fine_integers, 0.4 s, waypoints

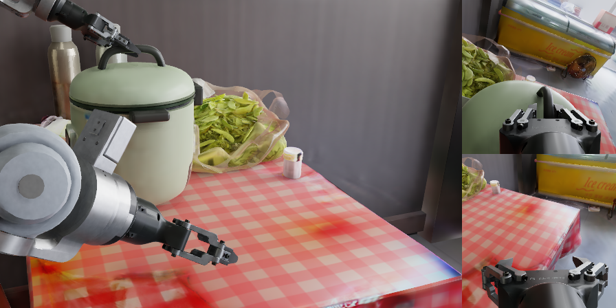R 304 -347 175, 79 20 -58, 26 -96 2, 102. L 490 202 332, 76 -39 -52, -20 -90 38, 28. Camera -26 -836 519, 56 75 -35, 80 -60 2
30417,-34655,17532,-26757,-3674,-13826,10180,49013,20200,33213,24094,-125,12112,2835

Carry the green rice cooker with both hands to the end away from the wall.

31610,-33582,18164,-26650,-4617,-14574,6284,48369,20027,34509,24216,76,12380,5676
